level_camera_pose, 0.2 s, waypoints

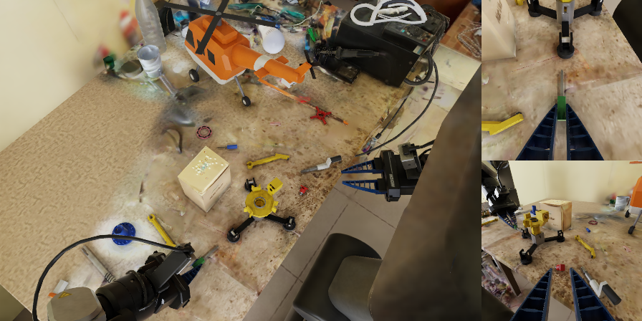R 255 640 305, -96 26 8, 8 0 100, 24. L -105 719 117, 56 67 49, 67 -1 -74, 11. Camera 733, 0 88 48, 100 0 0
R564660326404526508508500600024 L474680279556567549567499426011

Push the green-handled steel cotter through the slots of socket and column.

L474680280555567549567500426000
